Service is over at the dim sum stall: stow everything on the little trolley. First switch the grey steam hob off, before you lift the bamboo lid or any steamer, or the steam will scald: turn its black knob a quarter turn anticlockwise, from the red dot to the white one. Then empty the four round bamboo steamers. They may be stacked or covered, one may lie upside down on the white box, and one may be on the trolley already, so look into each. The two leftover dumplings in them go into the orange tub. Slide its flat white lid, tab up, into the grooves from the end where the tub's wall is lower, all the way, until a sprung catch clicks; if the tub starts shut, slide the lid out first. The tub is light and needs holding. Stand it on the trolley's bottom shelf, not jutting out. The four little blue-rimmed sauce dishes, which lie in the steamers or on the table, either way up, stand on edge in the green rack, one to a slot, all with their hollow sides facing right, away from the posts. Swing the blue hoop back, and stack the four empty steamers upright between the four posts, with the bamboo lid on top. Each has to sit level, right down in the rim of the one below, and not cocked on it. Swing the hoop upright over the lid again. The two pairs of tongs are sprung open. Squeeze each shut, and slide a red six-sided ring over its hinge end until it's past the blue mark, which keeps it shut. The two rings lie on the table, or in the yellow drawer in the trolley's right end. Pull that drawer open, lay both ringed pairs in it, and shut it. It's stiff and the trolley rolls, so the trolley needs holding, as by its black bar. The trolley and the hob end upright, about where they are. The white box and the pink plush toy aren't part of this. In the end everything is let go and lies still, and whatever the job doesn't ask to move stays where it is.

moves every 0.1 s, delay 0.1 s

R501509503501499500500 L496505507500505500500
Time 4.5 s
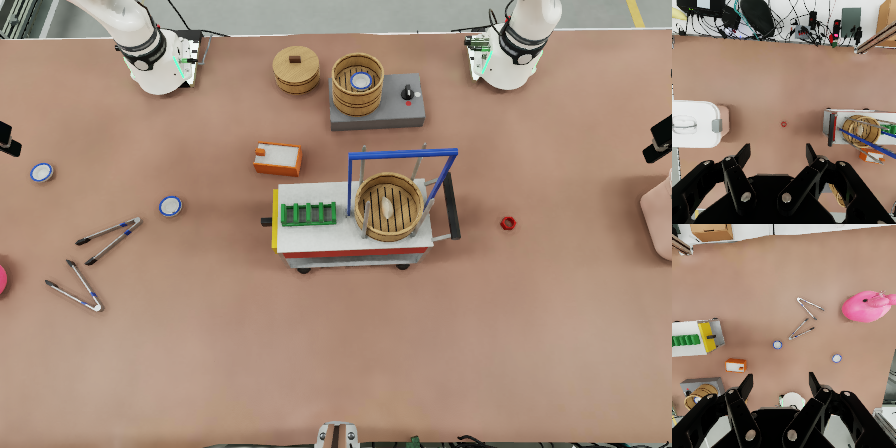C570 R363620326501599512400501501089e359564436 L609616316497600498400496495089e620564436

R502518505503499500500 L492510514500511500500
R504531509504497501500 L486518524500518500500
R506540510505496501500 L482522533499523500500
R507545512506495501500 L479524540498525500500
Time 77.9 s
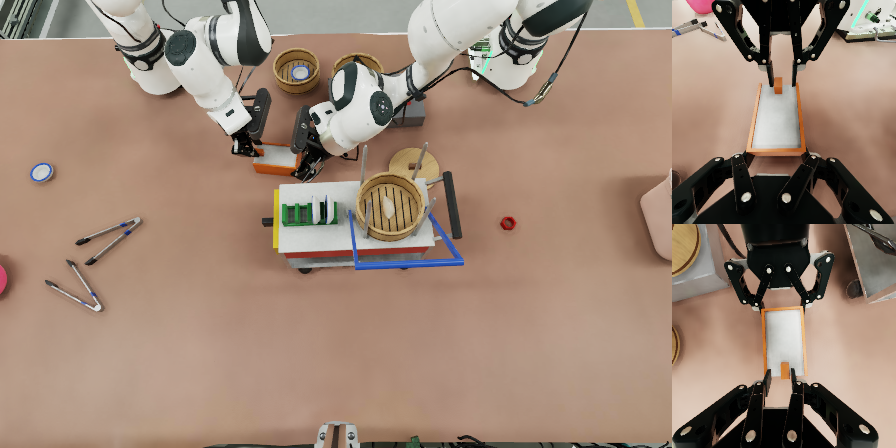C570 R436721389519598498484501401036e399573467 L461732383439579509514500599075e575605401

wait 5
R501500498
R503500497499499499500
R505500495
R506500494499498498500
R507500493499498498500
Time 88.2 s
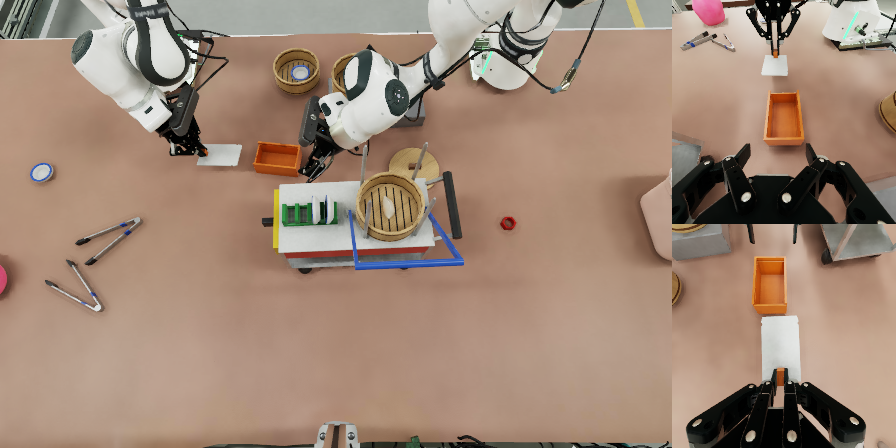C570 R400718386533594492488496401014e383565463 L467719380439579509515501599089e583593405

R496492498504496494490 L521461493496506495500
R497493498505495495490 L519463493496506495500
R499496495504496497490 L518460491495506495460
R500500493504496499490 L518458491495507495460
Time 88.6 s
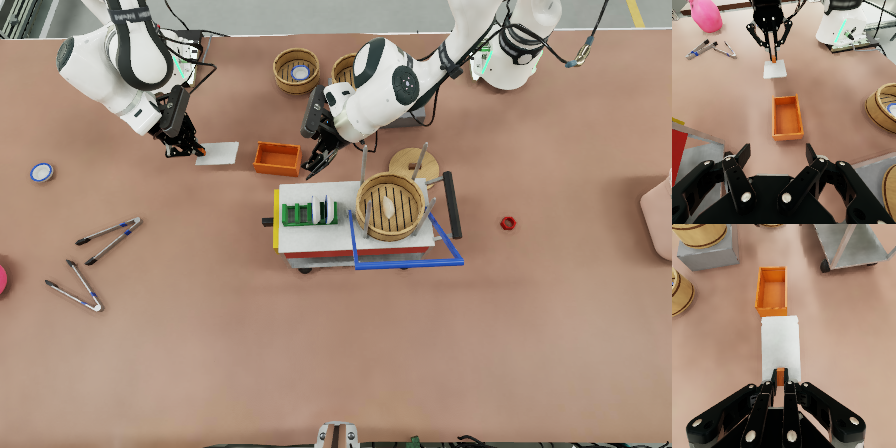C570 R399716385539592496490500400014e382565461 L472707377442581509521504598089e587583413

R502504494504496500490 L518458491495507495460
R505509494503497501490 L518456490495508495474
R505513494502498502490 L518456489494508495491
R506515494501498503490 L517456488494508495500
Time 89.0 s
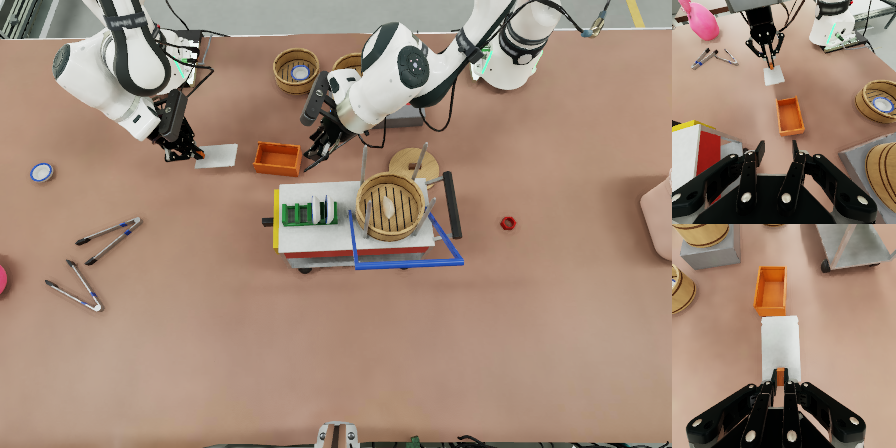C570 R399717383539592498493501400014e379564456 L476694373446583510528507596047e591576421

R506512496502498502490 L512468492495506496500
R507509495502500503490 L511468491496507496500
R507508494502501504490 L510467490496508496500
R508507493501502505490 L511462486495509495500
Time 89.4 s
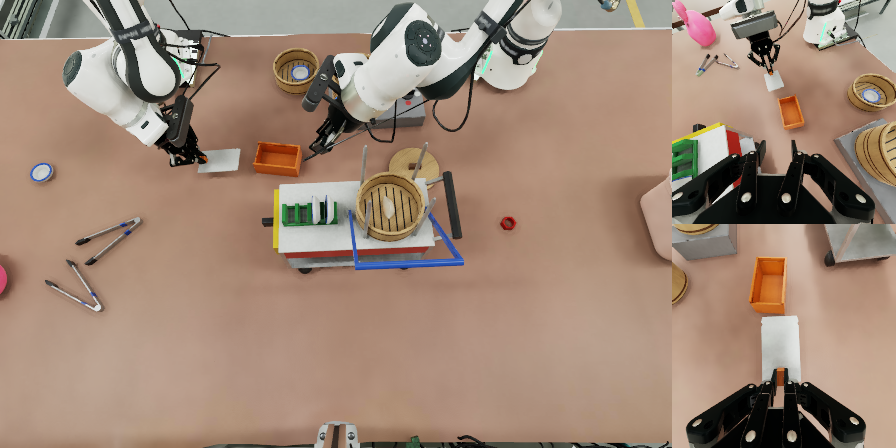C570 R399721381536593498495500400014e373564447 L480683370450586509535510593045e595571427

R508505496501502504490 L507468487496507496500
R509505496501503504490 L508466485496508496500
R508505495502503505490 L509464484495510496500
R509506494501504506490 L511461481495512495500
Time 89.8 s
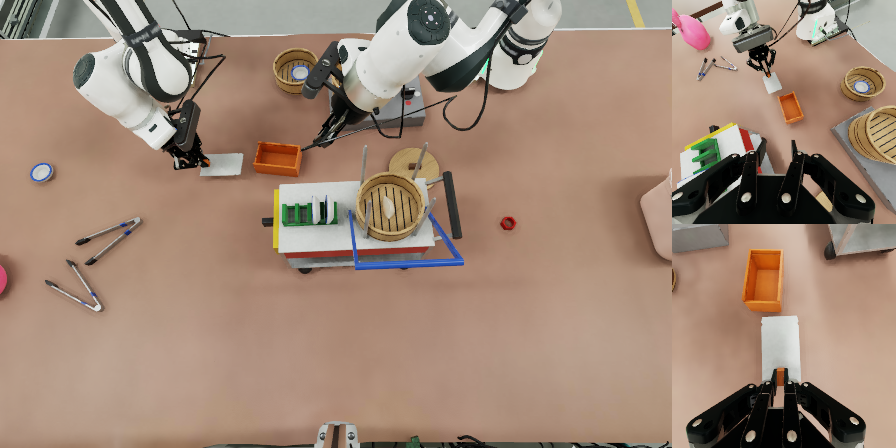C570 R401723380531595498494500400014e368564440 L484673367455589509543512589045e598569431

R510504496501503504490 L508469483496509496500
R511505498501503503490 L509468481495511496500
R509506499501503503490 L510467480495514495500
R507507498501503504490 L512465479494516494500
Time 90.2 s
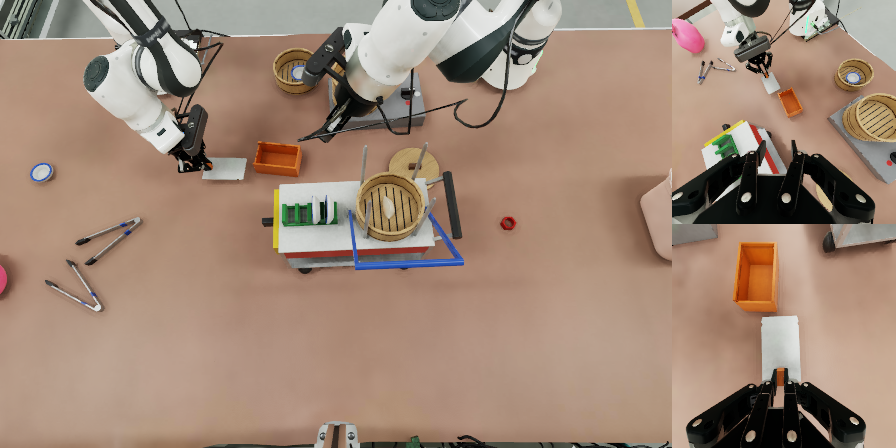C570 R402724378526597497492499400014e364565435 L488663363461592509551513585045e600568433

R507508499501503505490 L514461476494517494500
R507509500501503505490 L515460474493518494500
R507508500500503505490 L514463475493518494500
R506507500500503504490 L514464475493518494500
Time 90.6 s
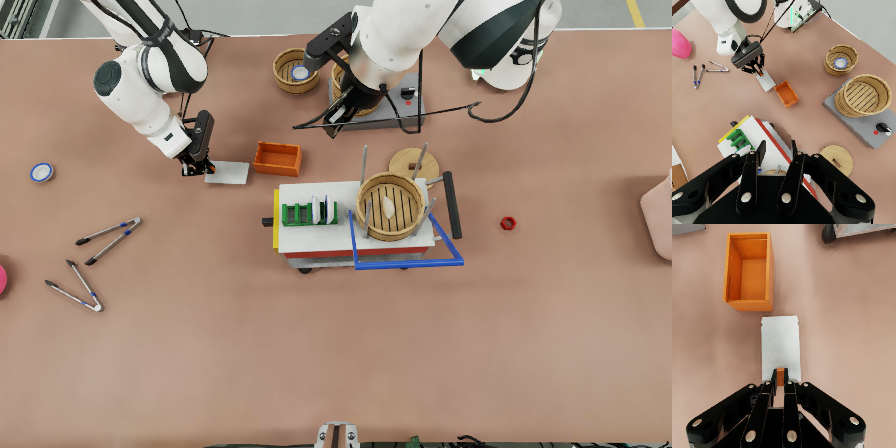C570 R403727377522598498490500401014e362567430 L493652357470595508564514576045e601567432

R505506500500502503490 L515464475493519494500
R504504500 L514467475493518495500
R504504499 L515468473493518494500
R504505499 L516469471492519494500
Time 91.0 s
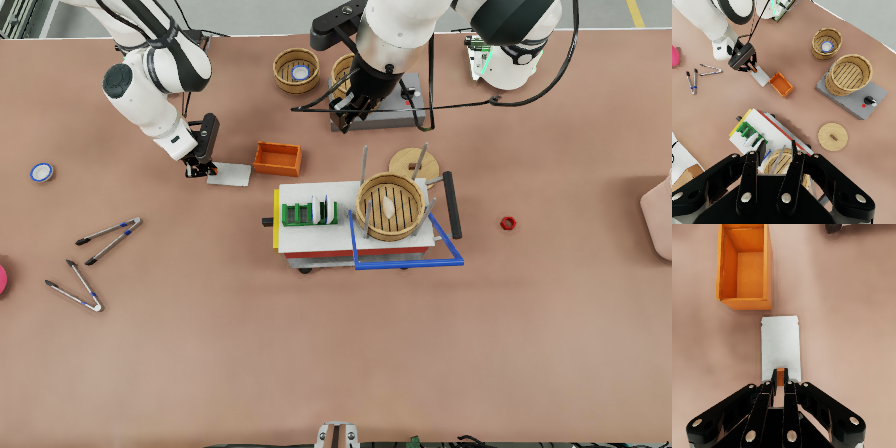C570 R404730377519598498489500401014e363568427 L500641352478597505575514564045e602567432

R504504499 L512475474494517495500
R505502499 L513481471493519494500
R506500499 L515486467493521493500
R506499499 L517497463492523491500
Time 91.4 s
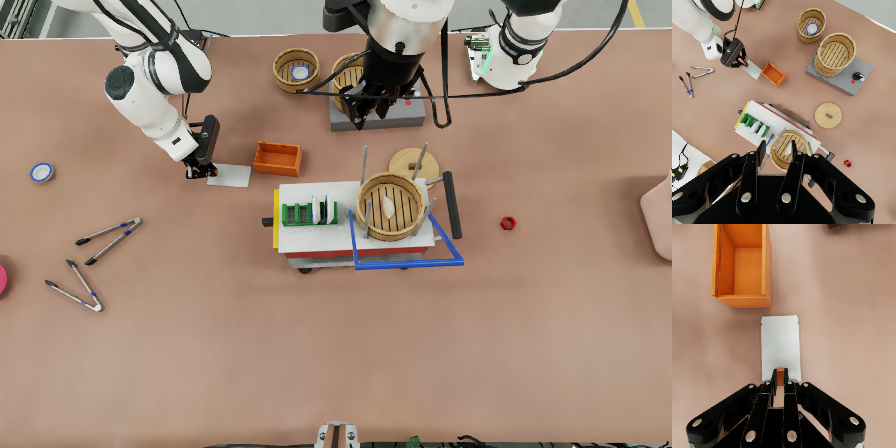C570 R404731377519598497489499401014e363569425 L507632346486599500585512551045e602568431

R505499499 L516505462493523491500
R505499500 L509509469495518494500
R505499500 L506513473496517495500
R503499500 L504515476497515495500
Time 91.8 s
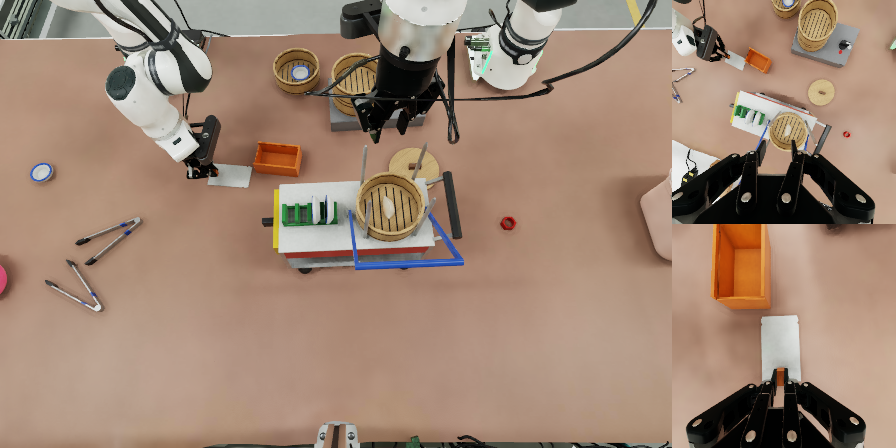C570 R404731377519598497488499401014e363569425 L514632338494600493593508535045e601569429

R502499500 L504514477496515495500
L502513478497513496500
L499511481497511498500
L497510482498510499500
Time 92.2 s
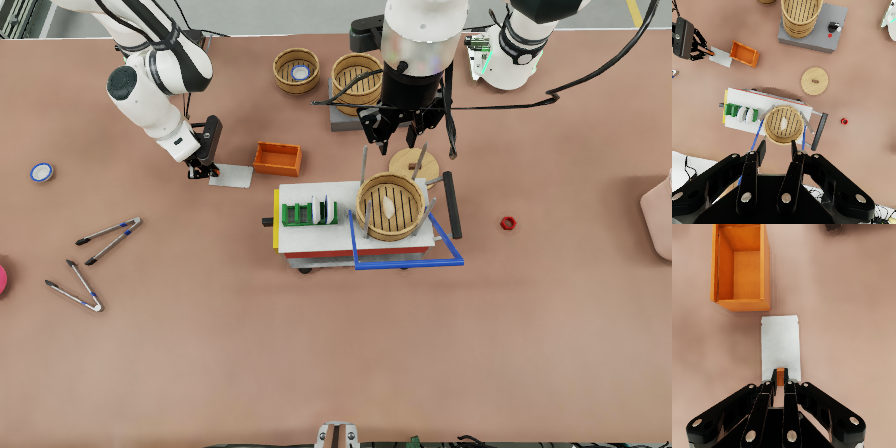C570 R405731377519598497488500401014e363569424 L517635334500600491597503525045e601569428

L497510483498509499500
L498510483498509498500
L498511483497509498500
L498511483497509499500
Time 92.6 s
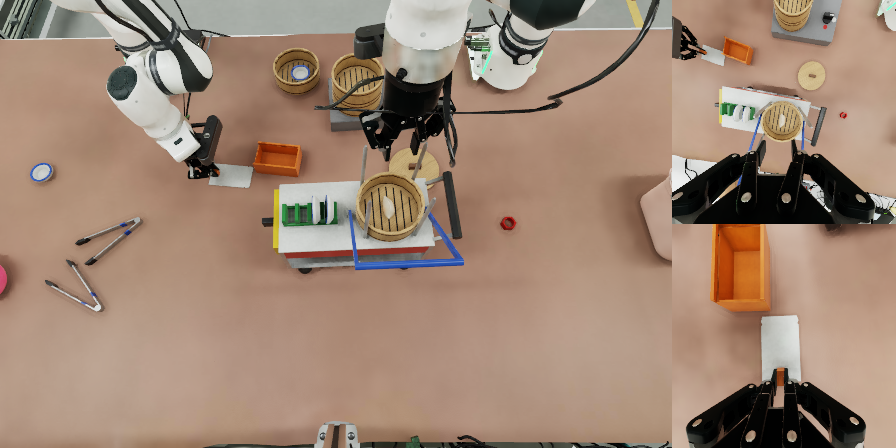C570 R405731377519598497488500401014e363569424 L519636332502599489598500521045e601570427

L497510485498508499500
L496509488499507500500
L495508490499506500500
L495507491499506501500
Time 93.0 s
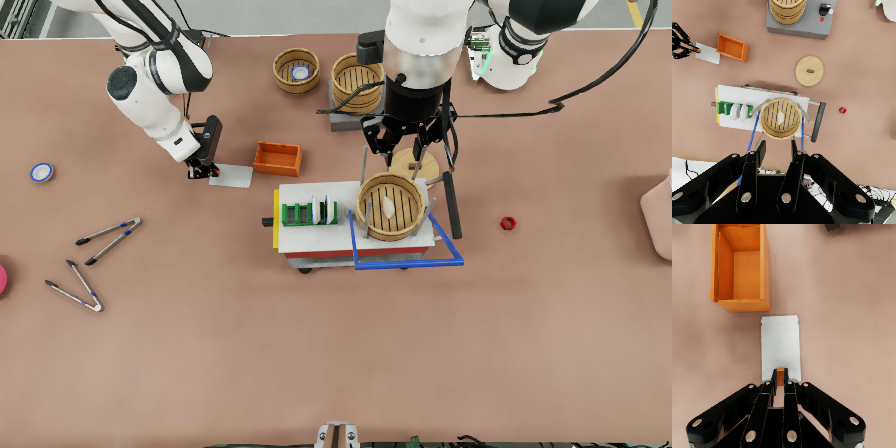C570 R405731377519598497488500401014e363569424 L520637330503599487598499518045e600570426

L494507491499506501500
L495507491499505501500
L496507493500504500500
L497505495
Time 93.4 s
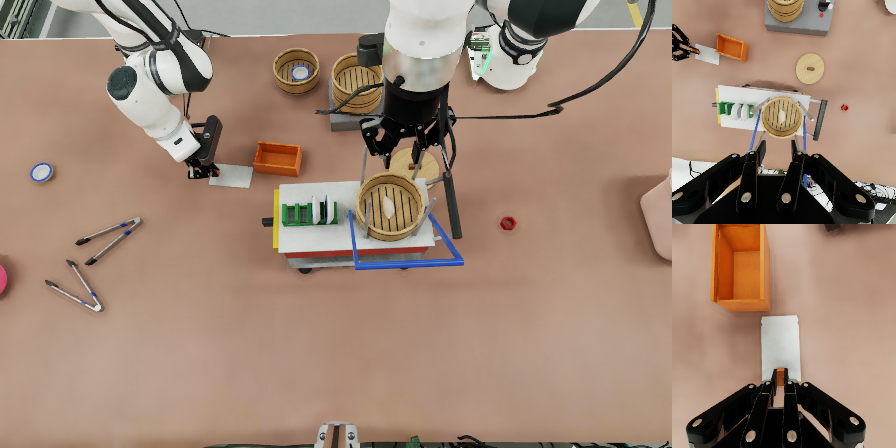C570 R405731377519598497488500401014e363569424 L519638329502599486599500515045e600570426

L497502497
L498499498
L498496499
L499496499
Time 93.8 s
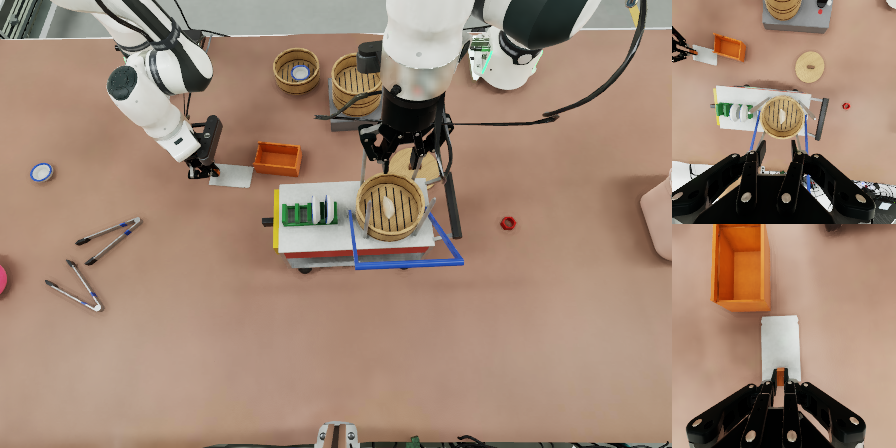C570 R405731377519598497488500401014e363569424 L519639328502599487599500513045e600571425

L499497500
hold
hold
hold
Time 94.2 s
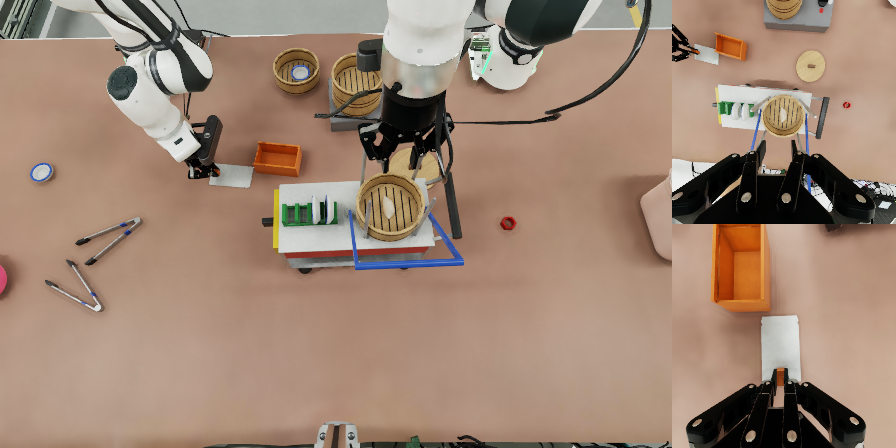C570 R405731377519598497488500401014e363569424 L518638327502599486599500513045e600571425

hold
R499500500500500500522
R499500500500500500522
R499500500500500500522
R499500500500500500513
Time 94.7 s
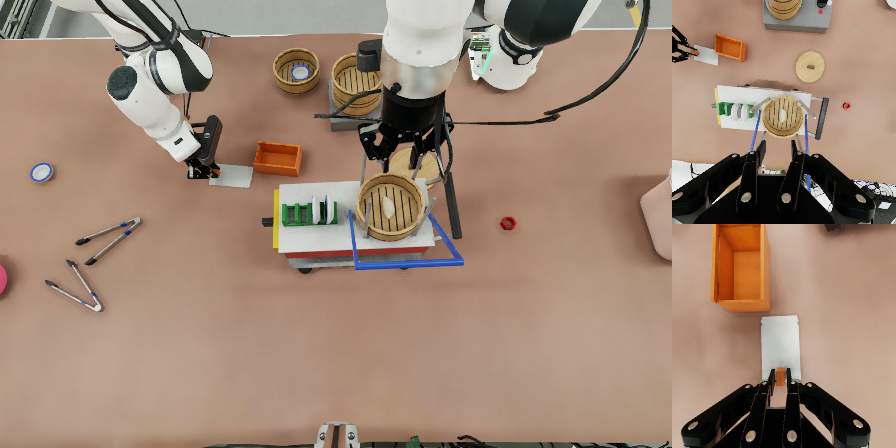C570 R405731377519598497488500401029e363569424 L518639328502599486599500513045e600571425

hold
hold
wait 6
R500493501 L500506499
R500486501 L500513499
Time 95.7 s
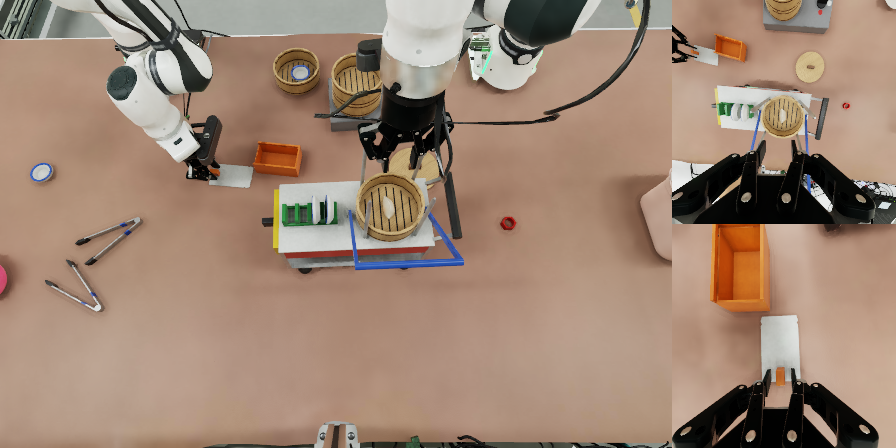C570 R405731377519598497488500401036e363569425 L518639328502599487599500513045e600571424

R500479502500501501500 L501522498
R499473502499502501500 L501529498499501501500
R500469504499503502500 L501534498
R501466506499504503500 L503535498
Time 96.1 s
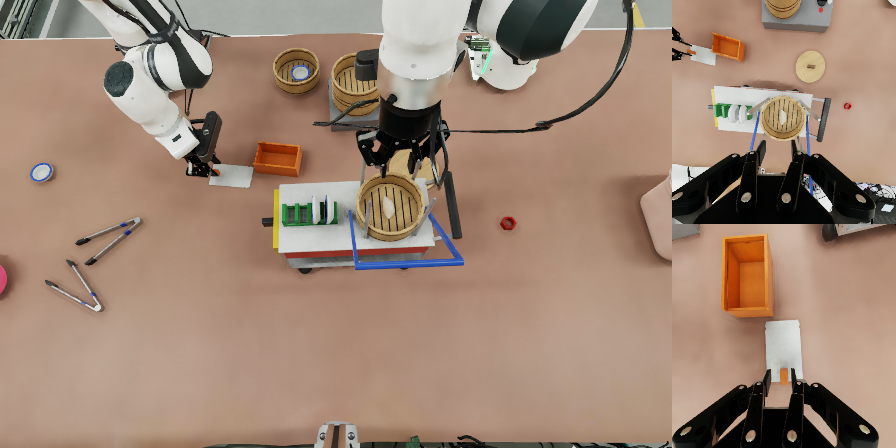C570 R407726378520598499486502401036e365566431 L518644327502599487599499512045e599572423

R504472511499506504500 L505534499
R507478514499508504500 L506533498499501501500
R511485519499510504500 L506532499
R513490524500513504500 L506532499
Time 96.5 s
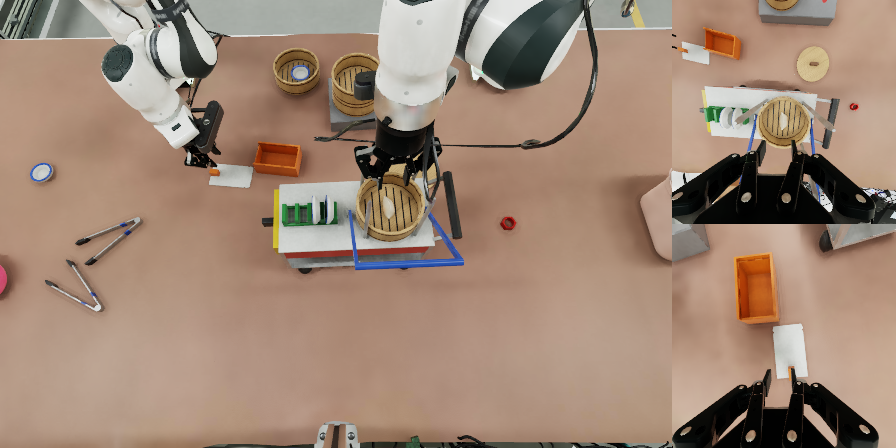C570 R409719382518598500481504402036e373564447 L518654327502599488599499511045e599572422

R516493529501515504500 L506533500
R518494531501516504500 L506533500
R520493533502517505534 L505533500
R521493534502518505534 L505533500
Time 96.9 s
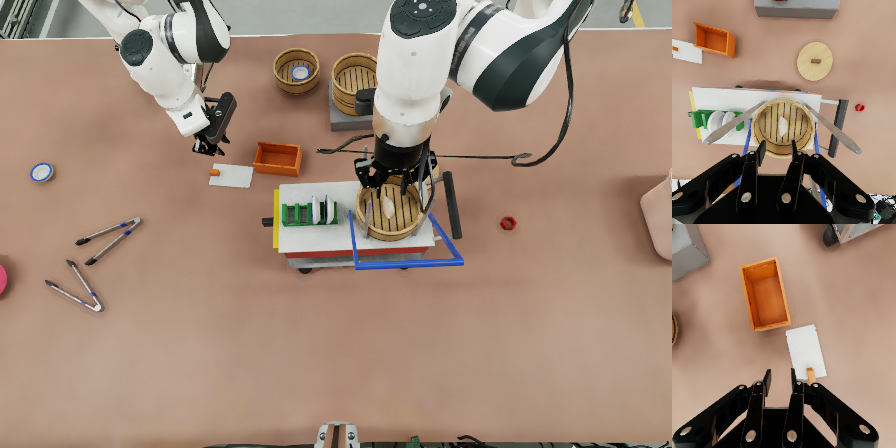C570 R414718391514599502468507406036e378564458 L518663326502599488600499510045e599573420

R522492534501519505533 L505532500
R522492533500519505521 L506532500
R523491533500519504508 L506532500498498501500
R524491533500519504500 L506532500498498501500
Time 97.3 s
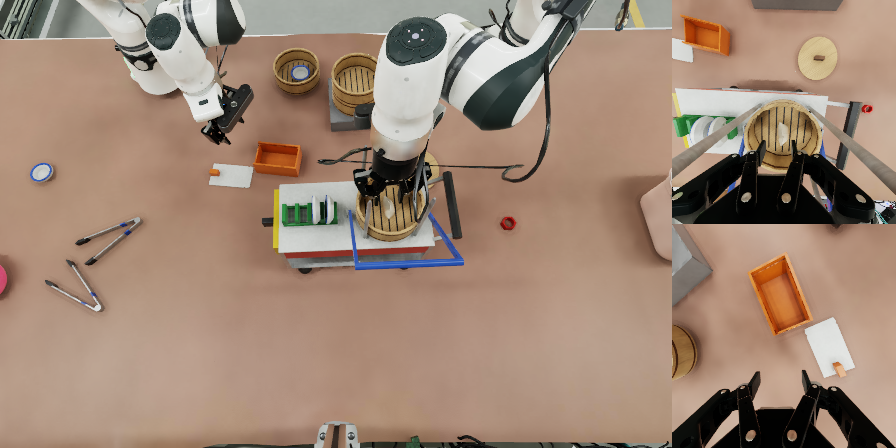C570 R421718402508599506451509413070e382566470 L518673326502599488600499509045e598575418

R526491533501519503500 L506528500498497501500
R529490532501518503500 L506525501499497501500
R532489532501518502500 L506515500
R535489532501518501500 L505508500
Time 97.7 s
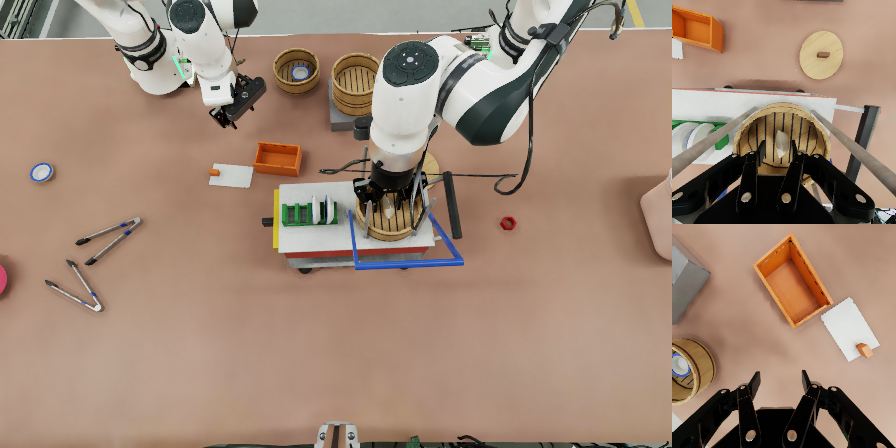C570 R426717414502600508435508424070e383569482 L518681327502599488600499509045e597576416

R537489533501518500500 L505503500
R537490534502518500500 L505500500498498501500
R538490535502519500500 L505500500498498501500
R539489536502519500500 L505500500498498501500
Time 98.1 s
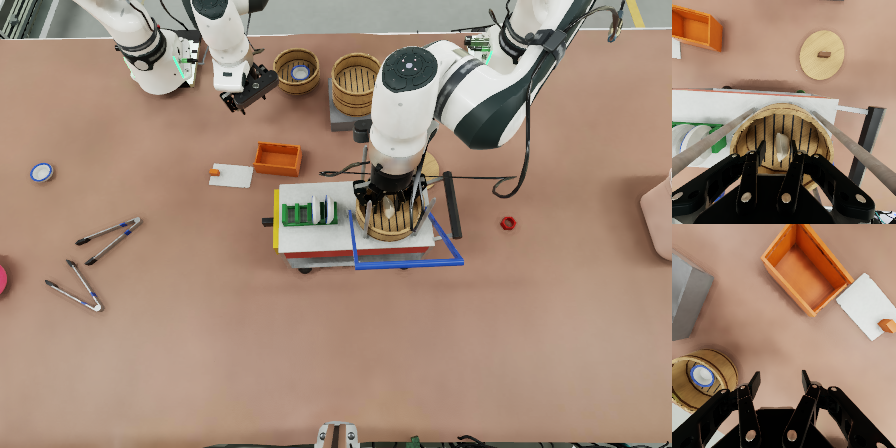C570 R433716424499599511422506438070e383572491 L518682326502599488600499510045e597577415

R539489536502518500500 L506500501
R540489537503518500500e494508520 L506500502
R540489537503518500500e495508518 L505498503
R540490538503518499500 L504497503
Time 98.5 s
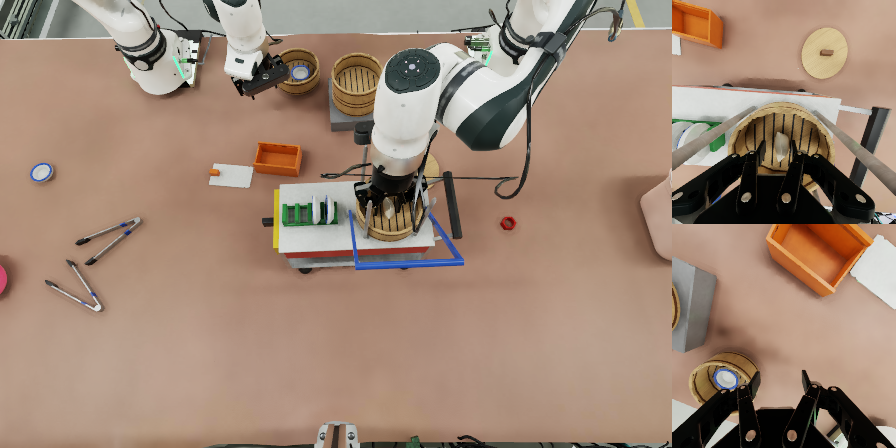C570 R440716435496599515411503454070e383574496 L518683326501599487599500511045e597577415

R541489539503518499500 L503497502
R541489540503518499500 L502498501
R541489540503518499500
R540489538503517499500
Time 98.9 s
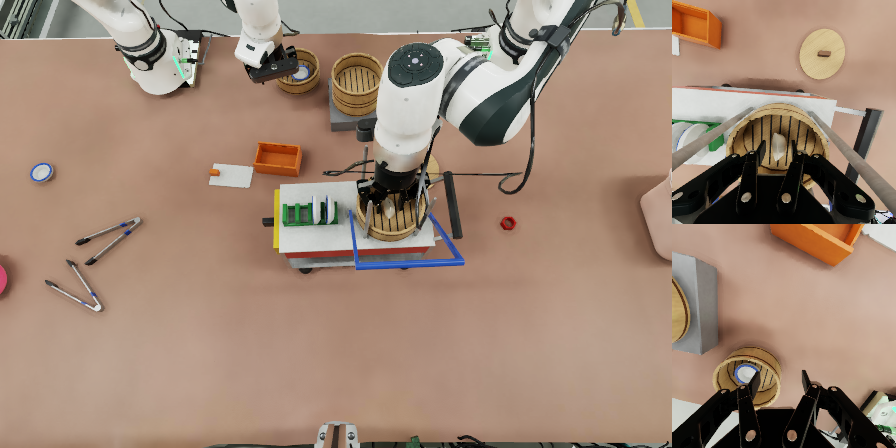C570 R447715446495598520404501472070e382575498 L519682327502599486599500511045e598576417

R533490528502513498500 L498501499
R531490524502511497500 L498501499
R529491521502510497500 L498501499
R529491521502509497500 L498501499
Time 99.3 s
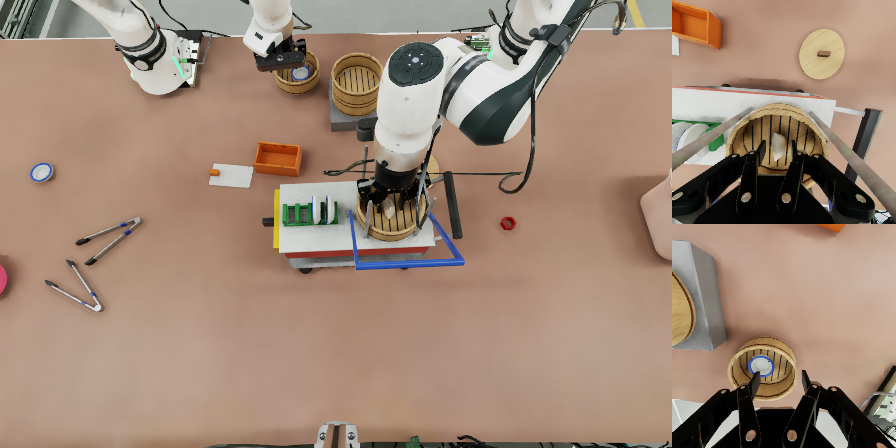C570 R453714454495597523401498485070e383577500 L520682327502599486599500511045e598575417

R528491519502508497500 L498501499
R527491515501506496500 L498501499
R525491513501506496500 L498501499
R524491511501505496500 L498501499
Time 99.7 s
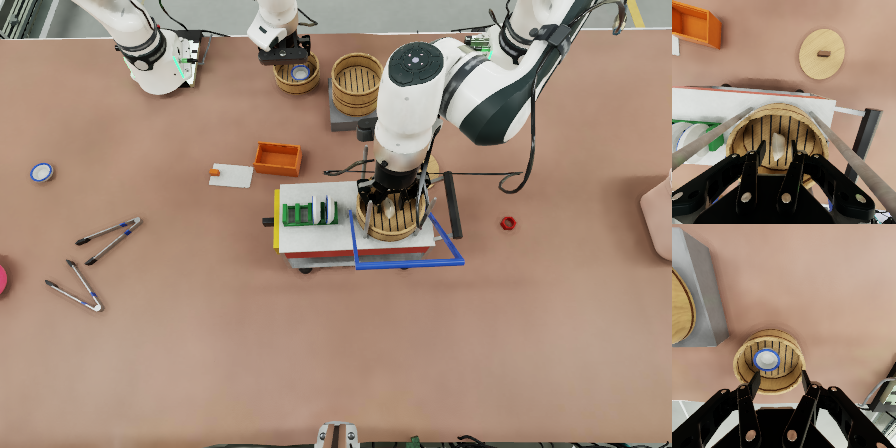C570 R455714459494597524400496492070e383577501 L519682327502599486599500511045e598575417

R524491512501505496500 L498501499
R525491512501505495500 L498501499
R525491512501505495500 L498501499
R523492510501504495500 L498501499
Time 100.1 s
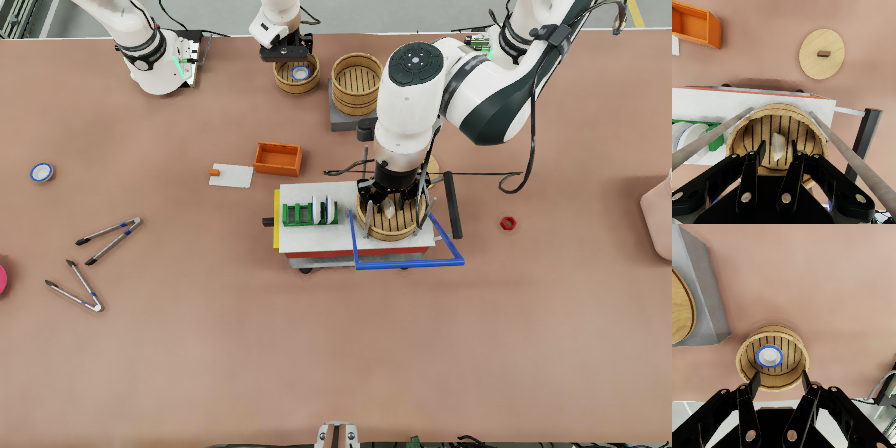C570 R457714461495597525400496496070e383577501 L519682327502599486599500511045e598575417

R521492508501503495500 L498501499
R520492506501502495500 L499501499500500500495
R520492505501502495500
R520492505500501495500
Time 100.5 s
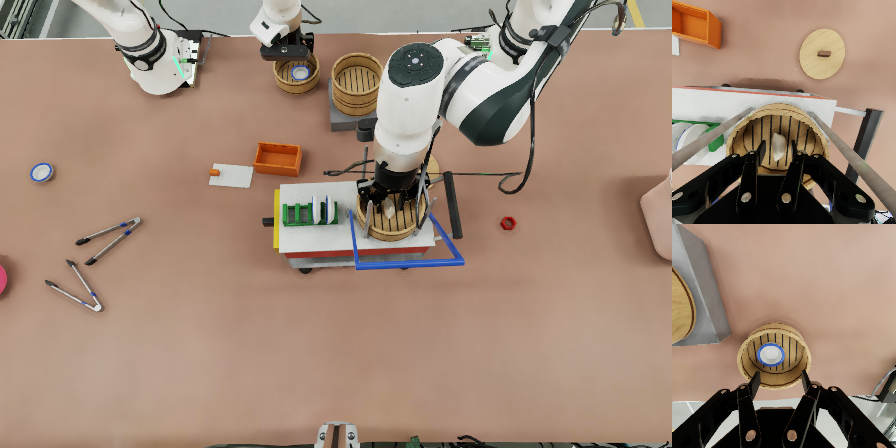C570 R458714462495597526400496498070e383578502 L519682327502599486599500511043e598576417

R520491505500501495500
R517492504500501496500
R510495502
R504497500
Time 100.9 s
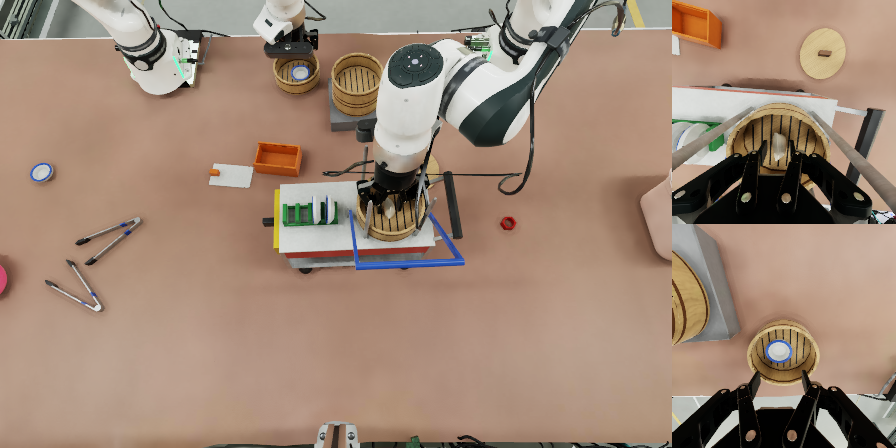C570 R462712463499596526400499499070e383578502 L519682326502599487599500511040e598576417

hold
hold
hold
hold
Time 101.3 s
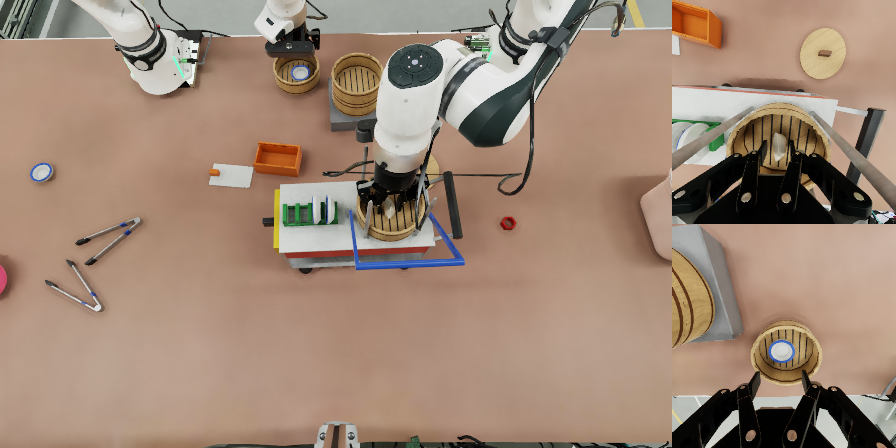C570 R463712463499597526400500499070e383579504 L519682326502599487599500511040e598576417

R498500501
R498500501
R498501501
R498501501
R498501500
R498501500
R498501500 L500500500500500500460
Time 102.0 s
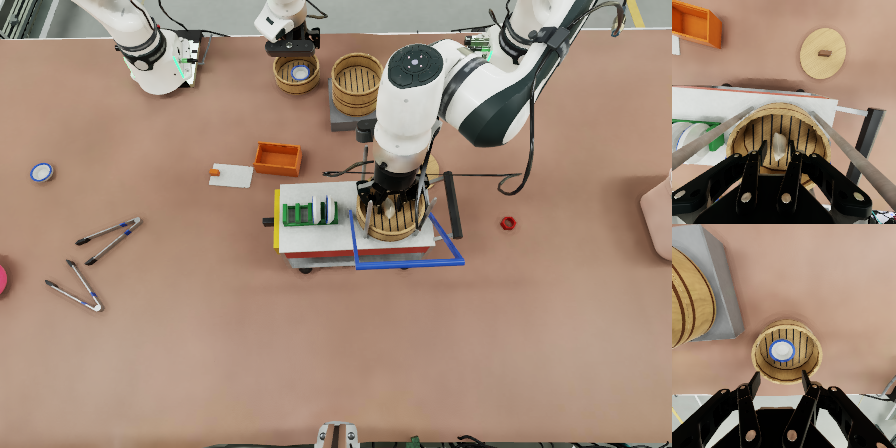C570 R463711463500597526400500499070e383579504 L519682326502599486599500511040e598576417

L500500500500500500460
L500500500500500500460
L500500500500500500477
L500500500500500500477
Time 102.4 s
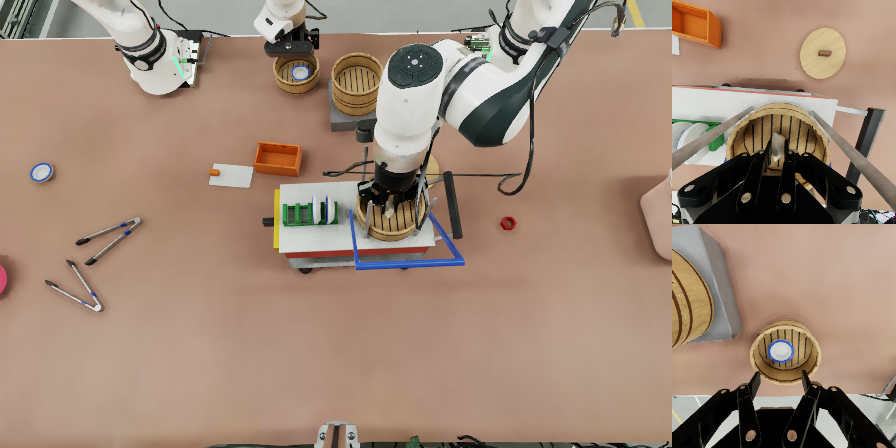C570 R462712463499597526400500499070e383579504 L519682326502599486599500511023e598576417

L500500500500500500477
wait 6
R501502501500504500500
R501504500500509500500
R501507499500516500500
R501510498500521501500
R501517499499520501500
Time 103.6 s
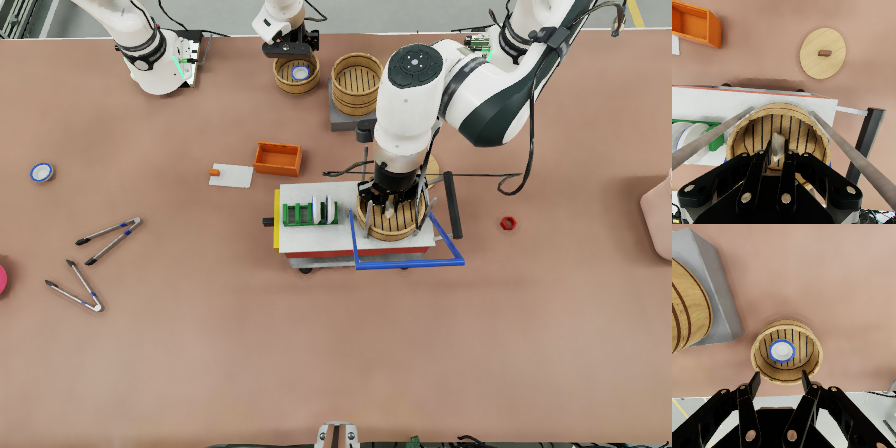C570 R463712463503596527400501507070e383579504 L519682326502599486599500511023e598576417

R500523499499517502500
R500528498498511502500
R500529496498507502500
R501522494498505502500
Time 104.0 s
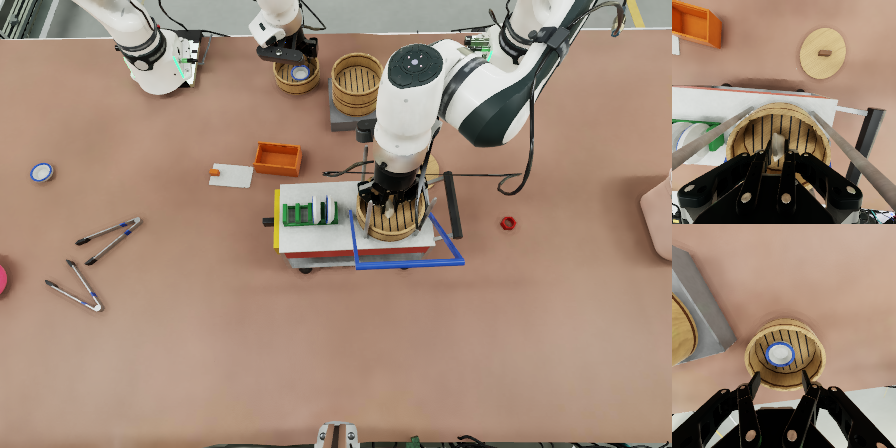C570 R463718464507596527402501521070e384580504 L519682326502599486599500511023e598576417

R502520493498503502500
R504518493
R505518494
R506517493
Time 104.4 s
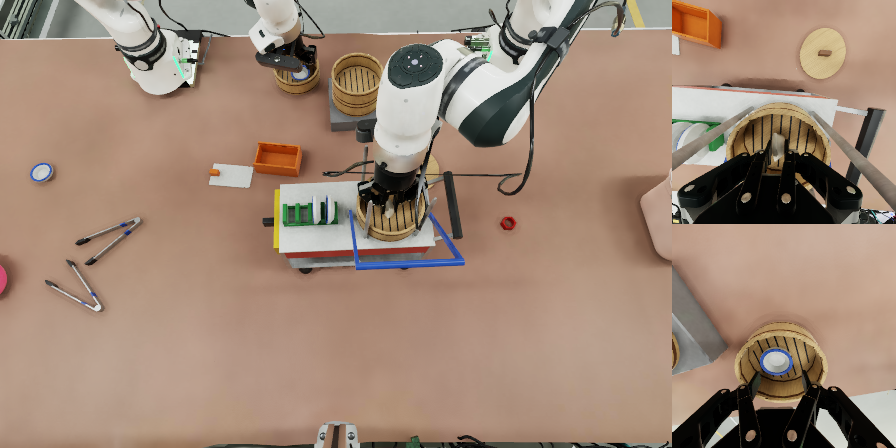C570 R461723464506596528403499524070e387581504 L519682326502599486599500511023e598576417

R507513493
R507513492497500501500
R507513492497500500500
R507515492496500500500
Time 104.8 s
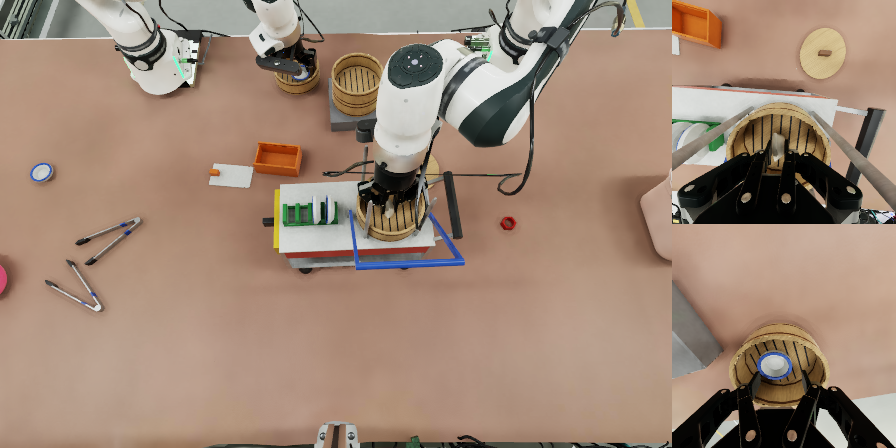C570 R461725465507596528403499525070e389582504 L519682326502599486599500511023e598576417

R507516492496500501500
R506514492496499501500
R507511492496499501500
R507509492496499501500
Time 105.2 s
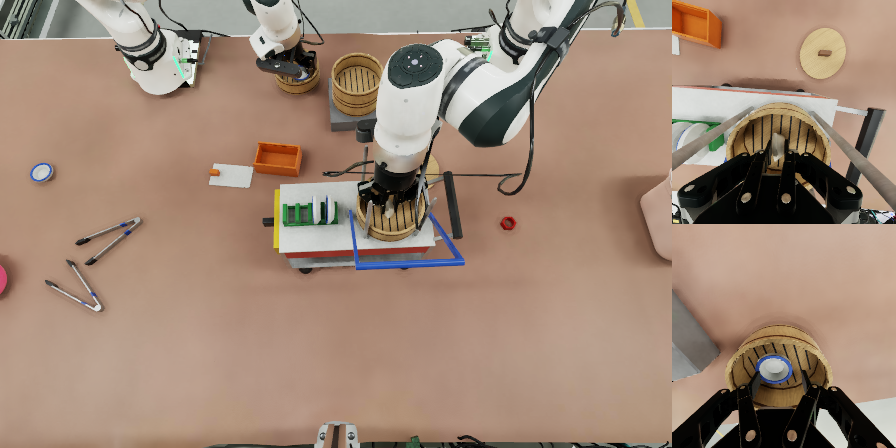C570 R461727465507596528403500525070e391583504 L519682326502599486599500511023e598576417

R507508492497500501500
R507508493497500501500
R506508493497500501500
R505507493497499501500
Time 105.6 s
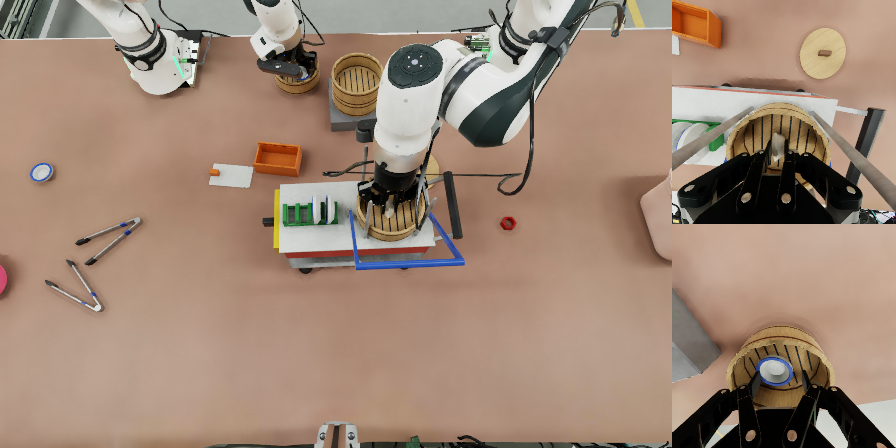C570 R462728464507596528403500525070e391584505 L519682326502599486599500511023e598576417

R503506494
R501504497
hold
hold
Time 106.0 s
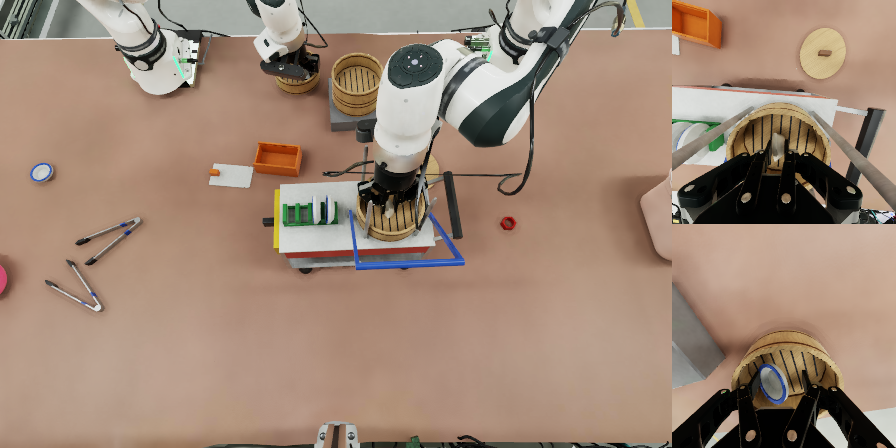C570 R463730462506597525403500524070e393587507 L519682326502599486599500511023e598576417

R498499501
R497499502
R497499502
R497499502
R497499502
R497499502
R497499502
R497499502
R498496501
R498494501
R498491501
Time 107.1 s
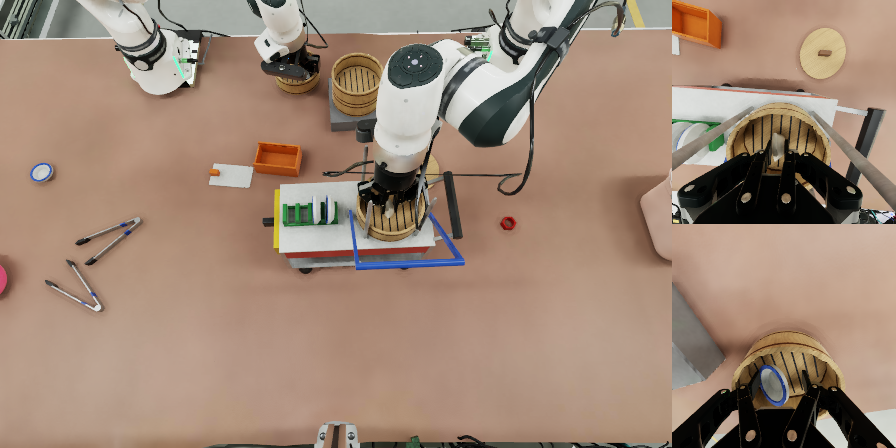C570 R463730462506597525403500524070e393588508 L519682326502599486599500511023e598576417

R499488501
R500485501
R500483502
R498483502
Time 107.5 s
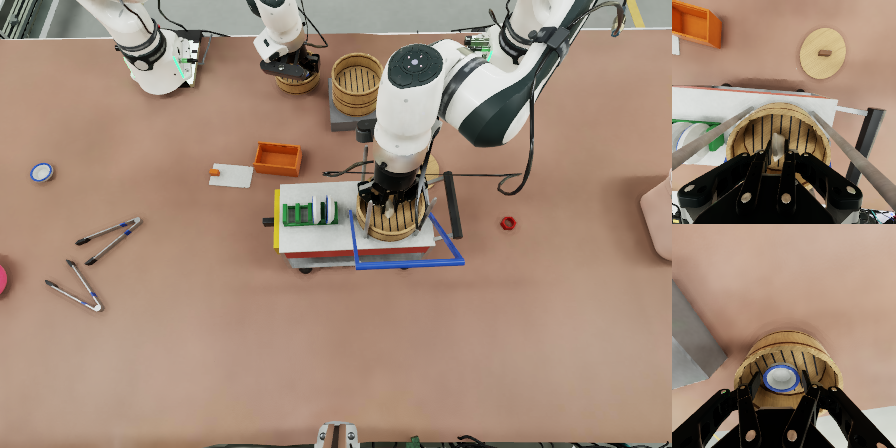C570 R464728462507596526403500525070e392588508 L519682326502599486599500511023e598576417

R497483502
R496483503
R496483503
R496483503
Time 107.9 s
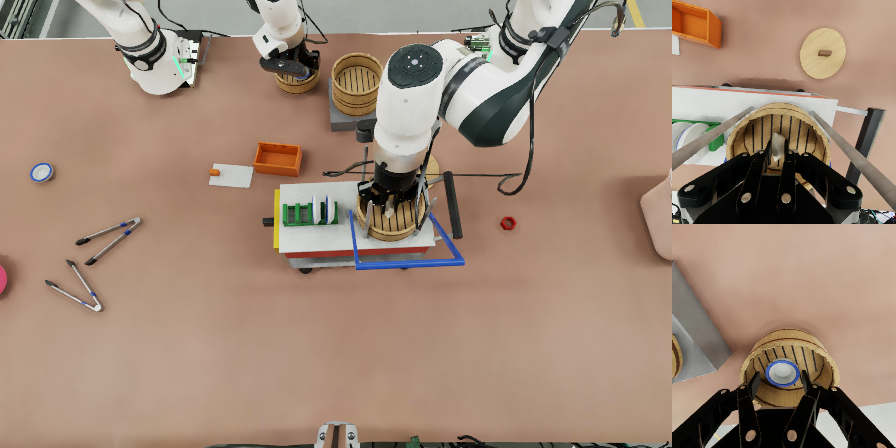C570 R464725462507597525403501524070e390586508 L519682326502599486599500511023e598576417

R496484503
R497487503
R497490503
R497492503
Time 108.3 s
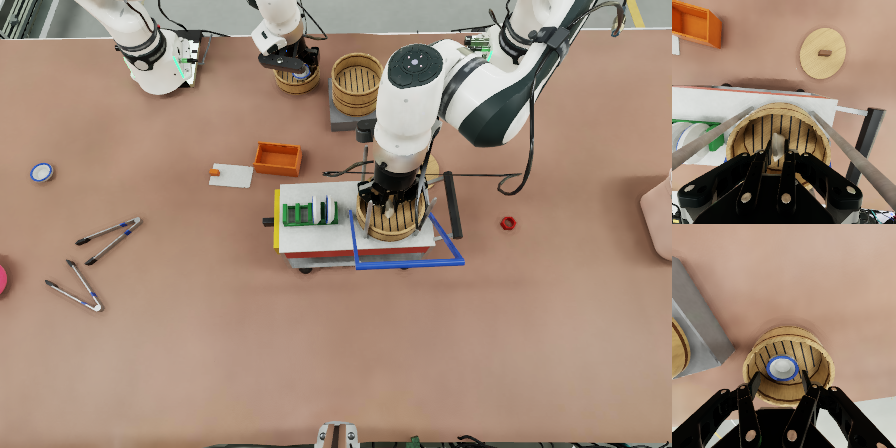C570 R464723462507596525403501524070e388585508 L519682326502599486599500511023e598576417

R497493502
R497494502
R498494502
R499496502
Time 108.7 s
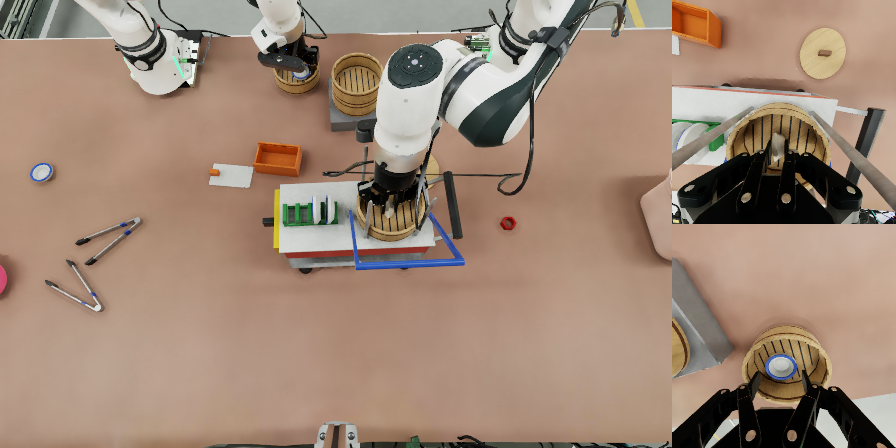C570 R463722462506597525403500524070e388584507 L519682326502599486599500511023e598576417

R500498500
hold
hold
R501501498
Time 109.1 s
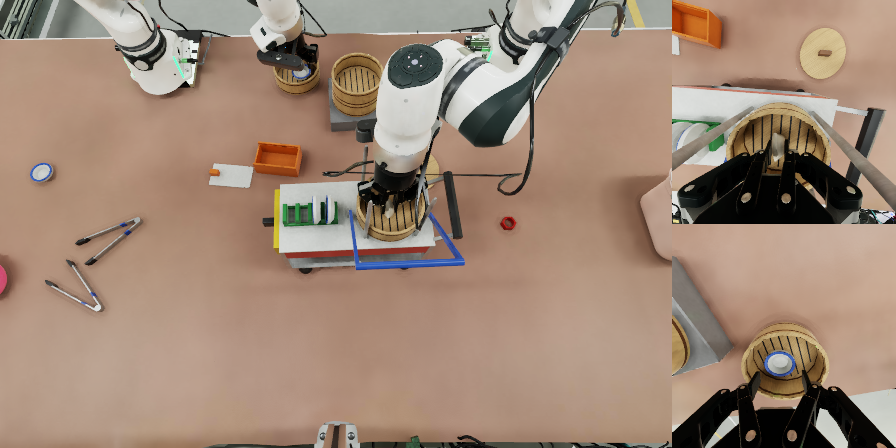C570 R463721463506596526403500524070e387582505 L519682326502599486599500511023e598576417

R501501498
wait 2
R501502500499506500500 L500490500
R502502501499511501500 L500481500
R503503503499516500500 L500466501
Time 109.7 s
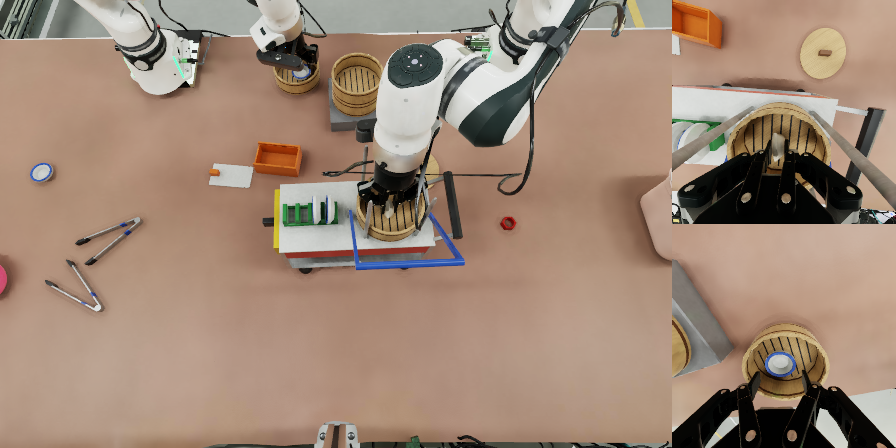C570 R463721463506596526404499527070e386582505 L519682326501599486599500511023e598576417

R504503504499518500500 L502455502
R504503504499517499500 L503455504
R504506503500513498500 L504451506
R504508501500509498500 L503451507
